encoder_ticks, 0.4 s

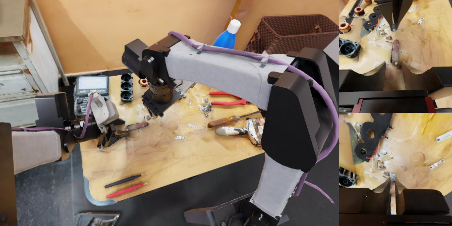R joints 29 117 89 -63 14 94, 338 -53 37, 10 -23 -97, -90 -43 1, 9. L joints -6 111 43 17 69 49, 325 46 18, 12 -95 -28, -99 -13 0, 36. Camera 92 72 554, 40 -28 -87, -30 -94 16
2376,3383,3063,1329,2211,3116,9,1977,3306,2532,2241,2834,2606,36

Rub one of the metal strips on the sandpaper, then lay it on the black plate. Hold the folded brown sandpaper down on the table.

2376,3383,3063,1329,2211,3116,0,1959,3291,2528,2256,2809,2571,36
